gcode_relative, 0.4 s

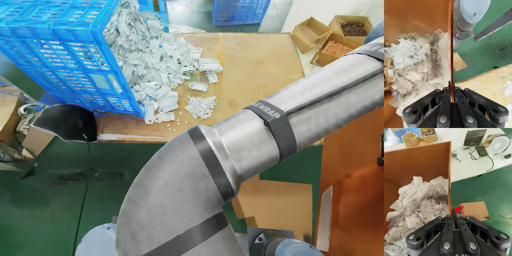R 181 -796 325, 40 -12 -91, -31 -95 -1, 5. L 241 -433 317, -1 0 -100, 31 95 0, 5. Camera 74 2 754, 47 7 -88, 7 -100 -4

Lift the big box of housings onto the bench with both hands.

T1 G91 G1 X106.2 Y67.6 Z25.6 A-0.3 B-0.1 C5.0 S0.2
T2 G91 G1 X75.8 Y69.7 Z24.7 A0.1 B-0.2 C4.8 S0.0
